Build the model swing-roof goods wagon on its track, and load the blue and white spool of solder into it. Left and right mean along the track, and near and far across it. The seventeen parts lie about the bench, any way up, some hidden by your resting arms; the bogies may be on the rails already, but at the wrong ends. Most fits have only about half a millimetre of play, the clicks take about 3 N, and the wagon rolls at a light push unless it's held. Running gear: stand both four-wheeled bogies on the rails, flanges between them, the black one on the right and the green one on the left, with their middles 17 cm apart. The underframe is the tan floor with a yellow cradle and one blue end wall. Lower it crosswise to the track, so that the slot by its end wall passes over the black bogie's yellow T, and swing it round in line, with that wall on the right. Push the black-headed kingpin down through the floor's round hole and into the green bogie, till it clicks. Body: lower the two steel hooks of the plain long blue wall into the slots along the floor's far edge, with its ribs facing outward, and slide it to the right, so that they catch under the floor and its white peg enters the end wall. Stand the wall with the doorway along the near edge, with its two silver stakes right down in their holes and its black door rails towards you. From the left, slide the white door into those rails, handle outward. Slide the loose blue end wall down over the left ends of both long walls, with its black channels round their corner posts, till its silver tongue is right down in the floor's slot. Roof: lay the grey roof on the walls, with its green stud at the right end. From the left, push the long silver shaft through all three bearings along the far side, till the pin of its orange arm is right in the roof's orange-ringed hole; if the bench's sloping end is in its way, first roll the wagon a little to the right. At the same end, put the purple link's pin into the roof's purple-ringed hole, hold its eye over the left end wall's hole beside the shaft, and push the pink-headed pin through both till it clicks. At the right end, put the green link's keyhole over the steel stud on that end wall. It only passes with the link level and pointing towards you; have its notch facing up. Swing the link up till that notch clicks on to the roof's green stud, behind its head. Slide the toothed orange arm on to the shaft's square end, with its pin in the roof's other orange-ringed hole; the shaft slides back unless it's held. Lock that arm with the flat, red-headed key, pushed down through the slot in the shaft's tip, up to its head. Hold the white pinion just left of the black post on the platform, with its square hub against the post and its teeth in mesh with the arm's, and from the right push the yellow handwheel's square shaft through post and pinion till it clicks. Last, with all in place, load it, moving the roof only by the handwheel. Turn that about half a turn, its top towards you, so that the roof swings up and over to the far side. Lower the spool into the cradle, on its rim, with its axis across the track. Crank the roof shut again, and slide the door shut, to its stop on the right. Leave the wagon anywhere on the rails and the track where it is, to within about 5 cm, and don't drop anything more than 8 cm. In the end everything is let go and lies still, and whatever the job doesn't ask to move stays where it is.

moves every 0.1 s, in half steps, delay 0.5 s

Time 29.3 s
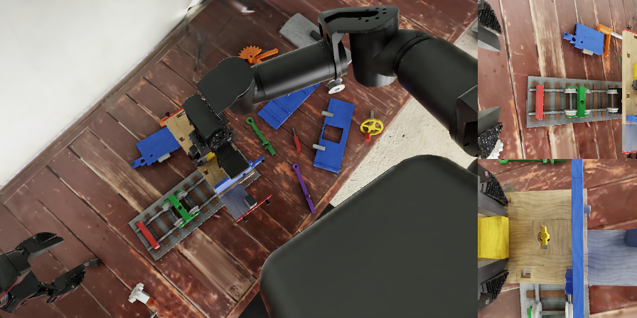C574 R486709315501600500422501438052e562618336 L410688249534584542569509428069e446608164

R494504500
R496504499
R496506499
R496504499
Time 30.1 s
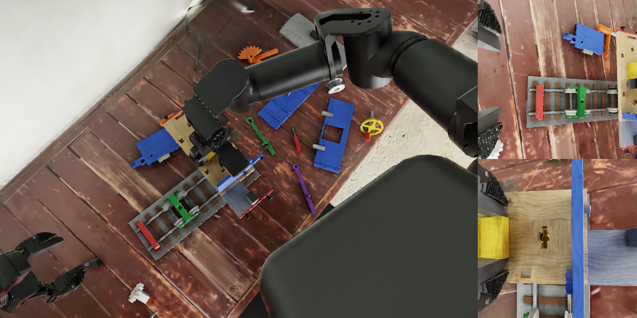C574 R485713317501600501424501435052e560618335 L410688249534584542569509428069e446608164

R497496500
R497498500
R497498503
hold
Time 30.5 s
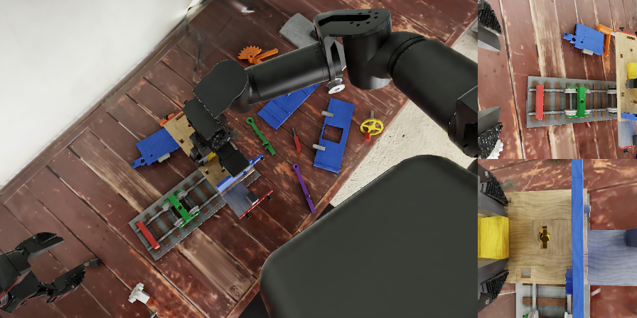C574 R485714316501600501424501435052e560618334 L410688249534584542569509428069e446608164

R496500504
R495502506499502501490
R497506503
R499508499
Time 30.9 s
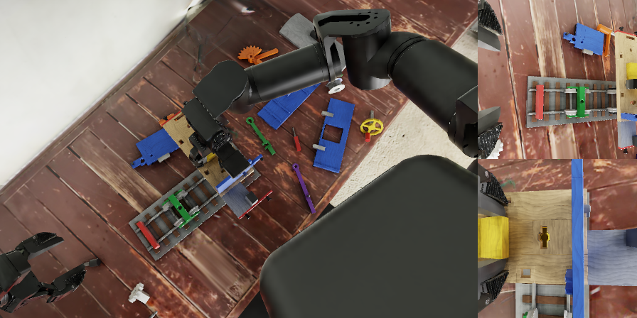C574 R485714316500600501424501435052e560618334 L410688249534584542569509428069e446608164

R500510497
R501512496
R504512496
R506512497
R504516496
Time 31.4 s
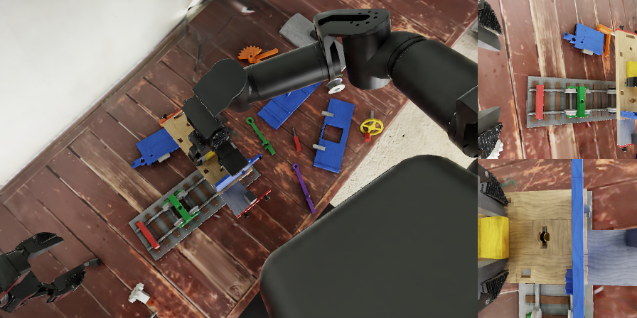C574 R484714317499600500423500436052e560618334 L410688249534584542569509428069e446608164

R504520496
R507522498
R510520498
R511518497
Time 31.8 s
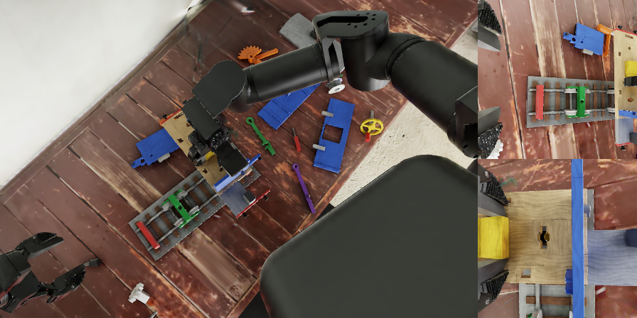C574 R484716317499600500423499436052e559619334 L410688249534584542569509428069e446608164

R510518495
R508514494
R508510494
R508508494
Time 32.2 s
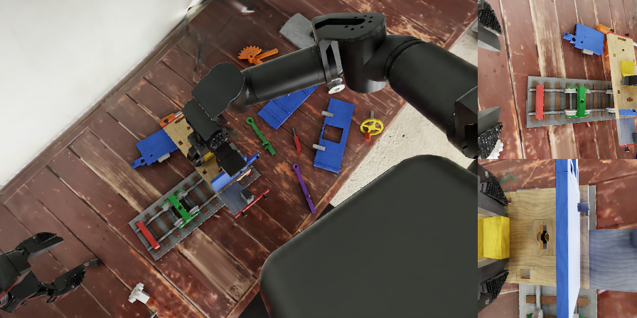C574 R483718317498600500423499436052e558619333 L410688249534584542569509428069e446608164

R508508494
R508508494
R507506496
R507506496
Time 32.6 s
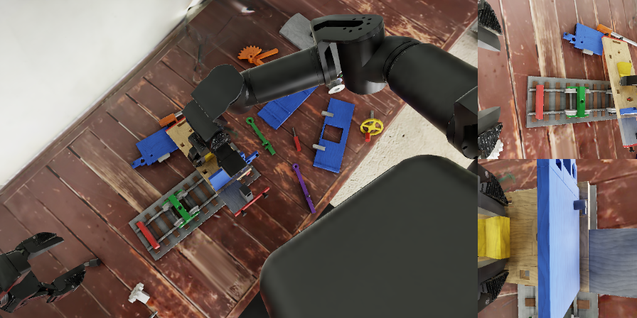C574 R483719318499600500423499436052e558620333 L410688249534584542569509428069e446608164

R500500500
hold
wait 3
R500494500
R500488500
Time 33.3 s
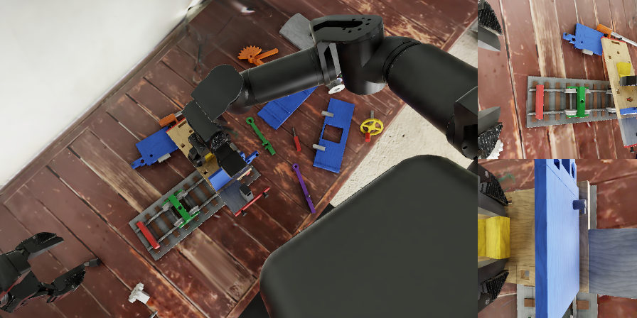C574 R483719318499600500423500436052e558620333 L410688249534584542569509428069e446608164

R500490500
R500500500
R500500500
hold
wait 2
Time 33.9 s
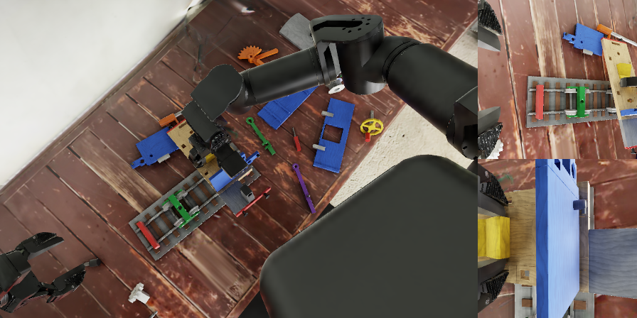C574 R484719317500600500424500435052e558620333 L410688249534584542569509428069e446608164

hold
R500492500
R500486500
R497486500504500504490
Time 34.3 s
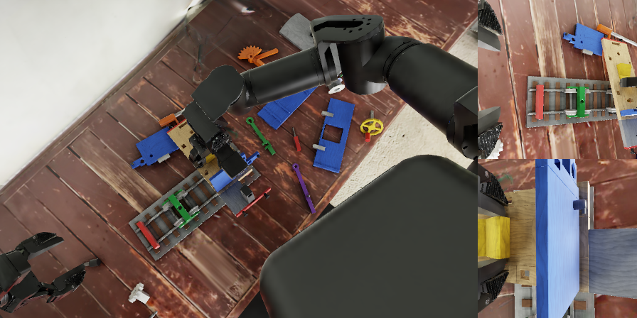C574 R484719317500600500423500436052e559620333 L410688249534584542569509428069e446608164

R493486502510500510490
R493488502512500511490
R496488499512500511490
R496486499513500512490
R496488499513500512490
R497488497512500511490
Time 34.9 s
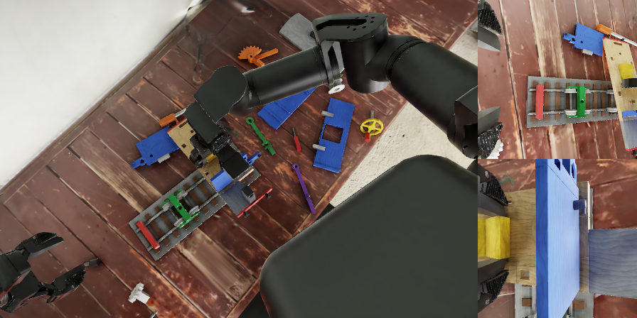C574 R484717317497600504423500436052e561620334 L410688249534584542569509428069e446608164

R496488499513500510490
R497496500507500507490
R496502499
R497506506
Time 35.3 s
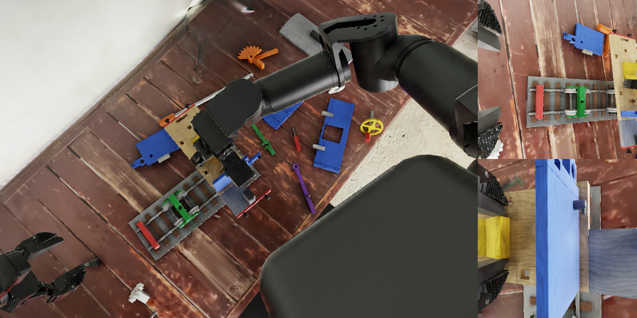C574 R484715317489599513423500436052e565621334 L410688249534584542569509428069e446608164

R496506507
R496506504
R494504503
R494508503
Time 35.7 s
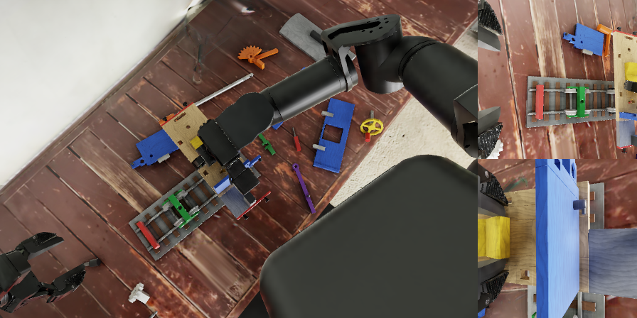C574 R484715316485597518424500435052e568622334 L410688249534584542569509428069e446608164

R496512502
R497514500
R497512500
R496508502
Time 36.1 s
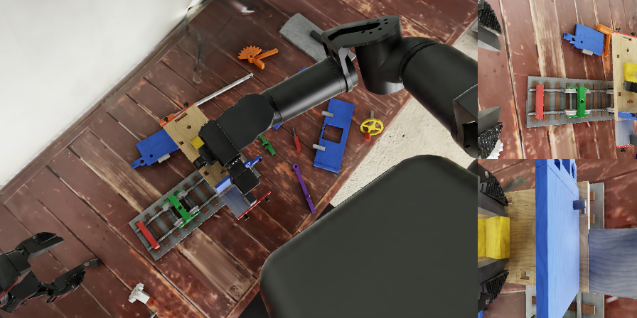C574 R484716317485597518424500435052e568622334 L410688249534584542569509428069e446608164

R496508502
R497504500
hold
hold
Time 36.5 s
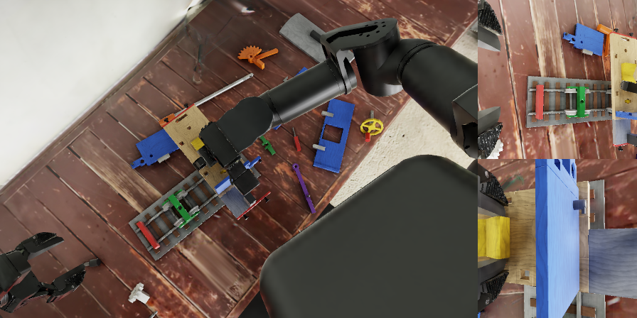C574 R484718317485597518423500436052e567623333 L410688249534584542569509428069e446608164

hold
hold
hold
hold
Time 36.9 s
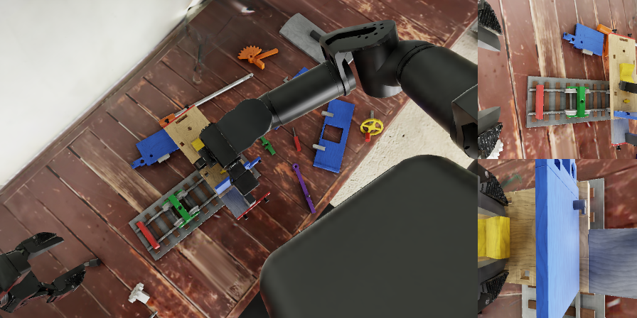C574 R484720317485597518423500436052e567623333 L410688249534584542569509428069e446608164

hold
hold
hold
hold
hold
R499500501
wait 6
R497500500
hold
hold
hold
hold
R493498496501486501490
R488496489503472503490
R488498489501466501490
R490498488500464500490
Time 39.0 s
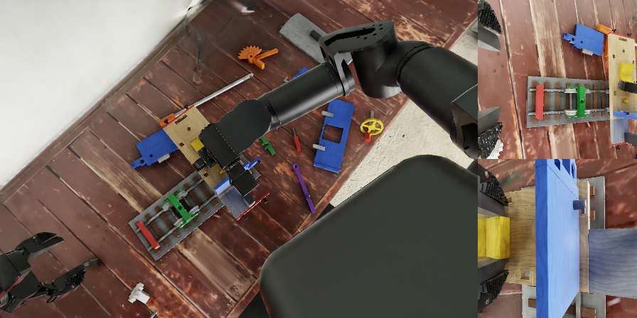C574 R483720317485597518423500436052e566623333 L410688249534584542569509428069e446608164

R488498489501464499490
R488498486501464499490
R490498485500464500490
R491498486500464500490
R494498486500464500490
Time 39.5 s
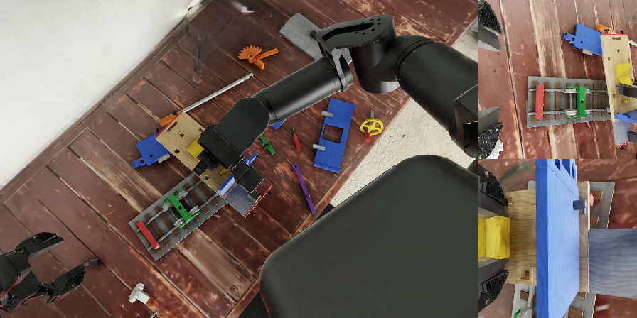C574 R481719314480597515440500420052e564620334 L410688249534584542569509428069e446608164

R492498485501466501490
R495498485501466501490
R497498483500464500490
R499498483501464499490
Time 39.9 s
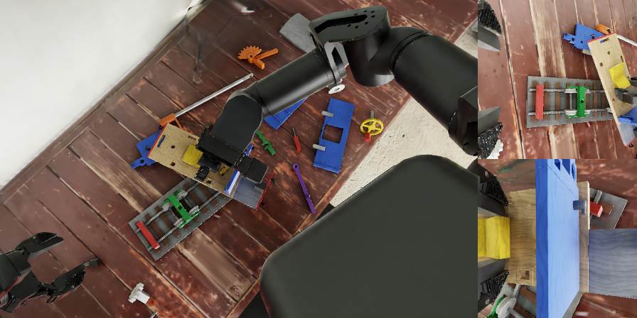C574 R479720311477597509464500407052e560617335 L410688249534584542569509428069e446608164

R499498483501464499490
R499498483500464500490
R501498484500466500490
R502498483500466500490
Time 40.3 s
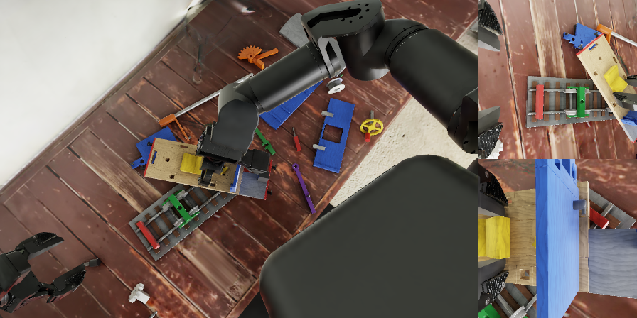C574 R479720308475597503489500401052e556613336 L410688249534584542569509428069e446608164

R504496481500464500490
R505496483500464500490
R505498483500464500490
R507498484501466501490e493490502
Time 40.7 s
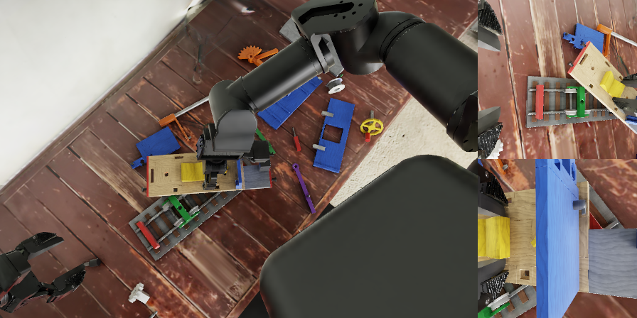C574 R479720304476597496515500401052e552609337 L410688249534584542569509428069e446608164

R508498486501470501490e496490502
R505498489500480500490
R504498490500478500490
R505498486499472501490
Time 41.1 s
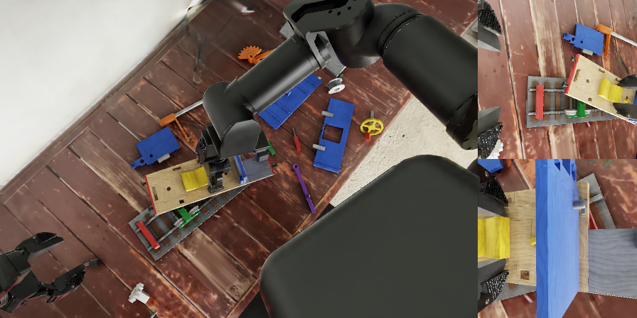C574 R480720301478597490540500409052e550606337 L410688249534584542569509428069e446608164

R505498489499478501490
R503498494501490499490
R498500496
R497500497
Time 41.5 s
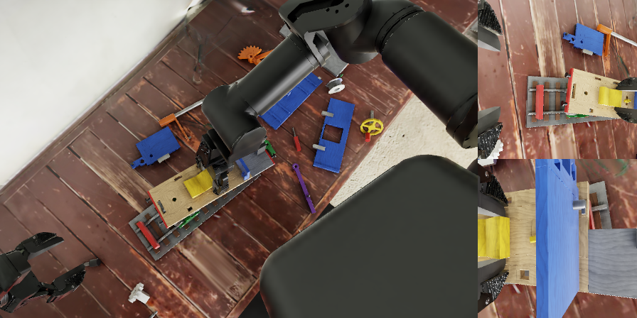C574 R482720299480597486557500418052e548604337 L410688249534584542569509428069e446608164

hold
hold
hold
R497498500500500500518
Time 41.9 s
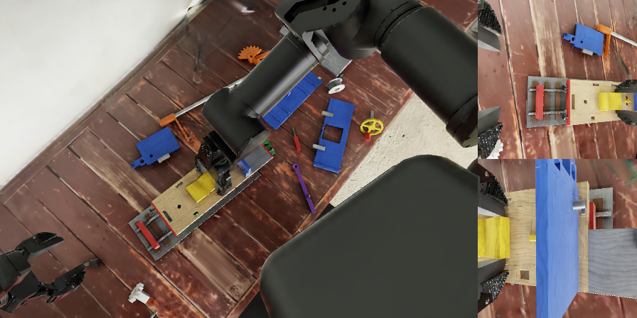C574 R482720297482597485565500424052e547602337 L410688249534584542569509428069e446608164

R499498499500500500518
R499498499500500500516
R506504500500500497509
R507506498
R506504500
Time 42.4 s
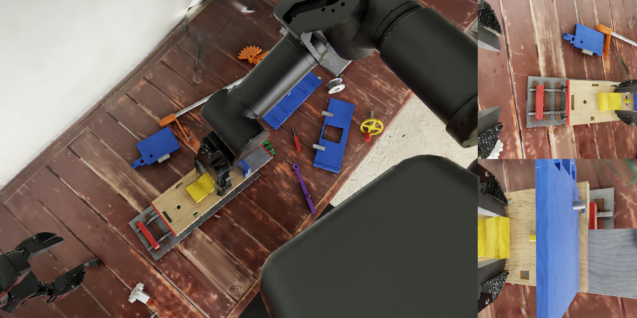C574 R482720297482597485565500424053e546602337 L410688249534584542569509428069e446608164

R506504500
R504502501
hold
hold
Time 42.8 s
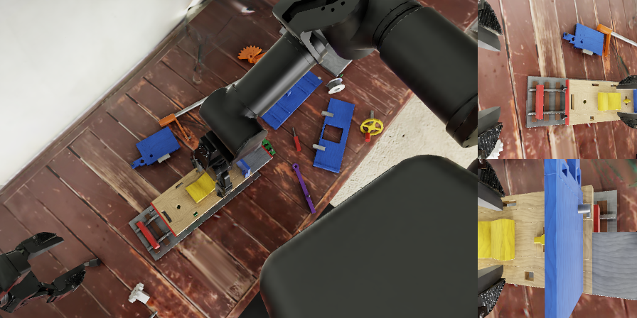C574 R481719297482597485565500424070e546602337 L410688249534584542569509428069e446608164

hold
R504472504 L500512497500484500476
R509442508 L498524496501470499476
R499442510 L504524487499478499481
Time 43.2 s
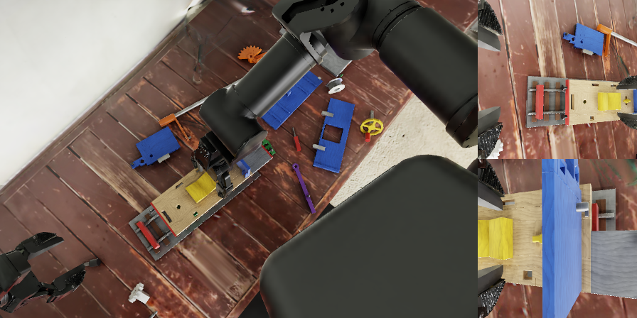C574 R482719297482597485565500424070e546601337 L410688249534584542569509428069e446608163

R503444514497508503500 L505522489499480499492
R518442522492516500500 L501520496501476499500
R515438531492516500500 L503524491500476497500
R515440531492518500500 L503524491500474497500
R521438530489522498500 L503524491499472499500
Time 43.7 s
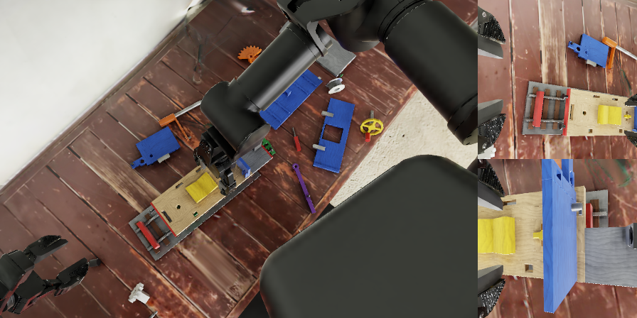C574 R484712299483597485565499424070e549597340 L410692248528584547578509438047e447608160

R519446532490522499500 L504524490499476499500
R517446535490524499500 L504522493501476499500
R522444535489526498500 L501524490501472499500
R515450536492522500500 L504522490500476497500
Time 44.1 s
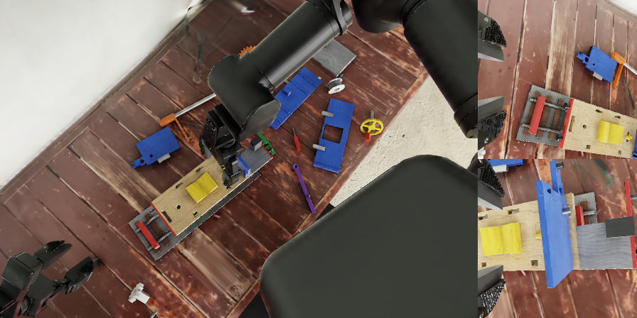C574 R489701303482596480554493416070e558592345 L409696248519583552588509454046e449607156

R518452536489524500500 L505524491500474497500
R525450540484530496500 L501526493500466497500
R514466532491520497500 L505518491499478499500
R511476532493522499500 L504518493499478499500
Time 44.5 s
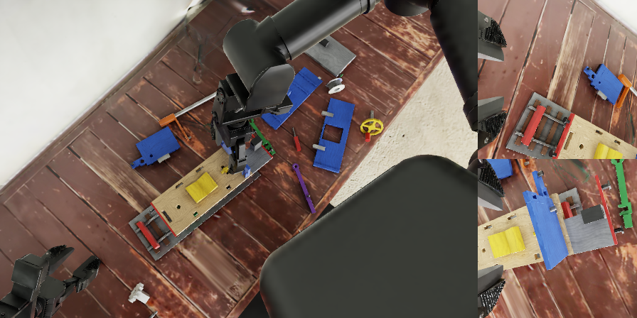C574 R495691310482595475538483409070e568587349 L409700247509583556596509472046e451607153

R524474533486530498500 L497520494501468499500
R527480550484536496500 L504528493501464496500e520522491
R523486543484536496500 L508528494501464496500e522528494
R522494540484536496500 L507526496501462499500
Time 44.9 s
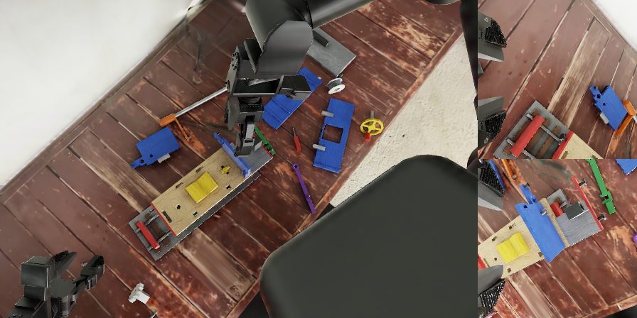C574 R499683317479593471521475406070e579583351 L409705246499583556599507491046e453608150

R524500539484536496500 L505524494500462497500
R524502536483536495500 L508524494501462496500
R524502533484536493500 L504522496503462497500
R522502535484536493500 L507522496501464496500
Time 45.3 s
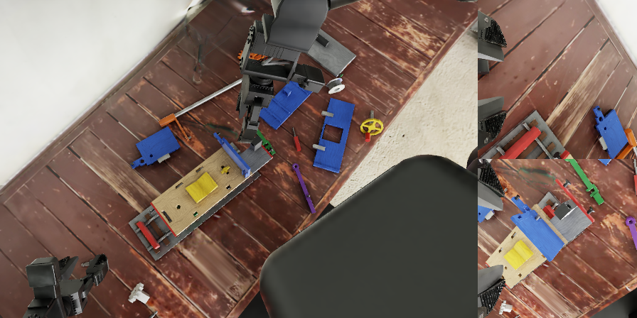C574 R505679323475590465498463407070e588582351 L408709245485582555598507516046e455611149

R521502533483534495500 L507520496501464496500
R521504530486536495500 L504516498501462499500
R519504526484536493500e535512489 L506518497501462499500
R518506522483534495500 L506516500503462497500
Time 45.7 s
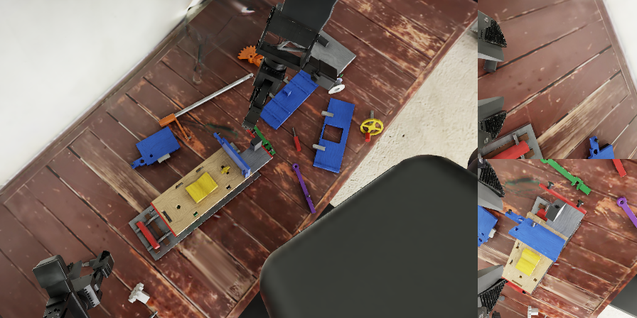C574 R510678329468586461474452416070e596583350 L408714244471582549590506544046e460617149

R513508524483536495500 L503516497503462497500
R515512522484536493500 L501514496503462497500e542548520
R515516519484536493500 L503516494501462496500e545548523
R513520515484536493500 L504514496501460496500
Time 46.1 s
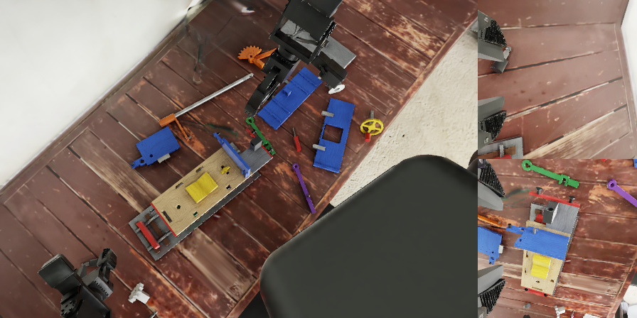C574 R514678334461583459452444433070e603584348 L408717243459582540574505567046e465624151

R513522515484534493500 L501512496503460497500
R512524511484534493500 L503512497503462497500
R510524510484530493500 L503512494501466499500
R510518504490520496500 L503506500501478499500
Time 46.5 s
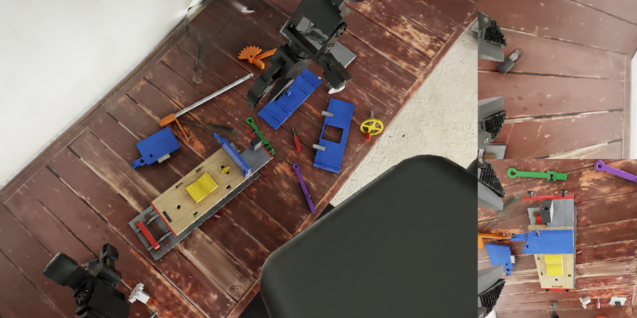C574 R515679338453579459435438455070e608585346 L408720242451582528553503585046e472632155

R509516505493518496500 L503506497501480499500
R506514503490520496500 L498504496501478499500
R506516503490520496500 L501506499501478499500
R506514503493514496500 L499504499500482500500
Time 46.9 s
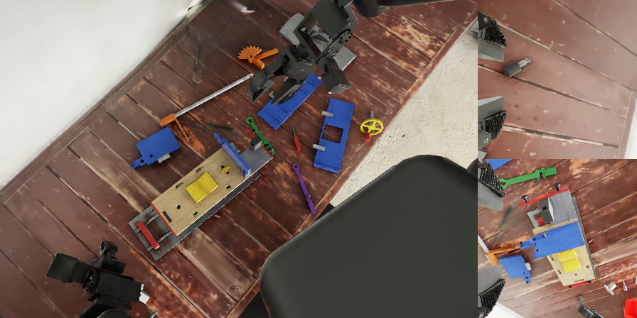C574 R517683340447576462425437480070e612586345 L408722242446583515528502596046e478639161

R506508500497506497500 L499502499500476500500
L498504496501466499500
L500506500503462497500
L499506499501460499500
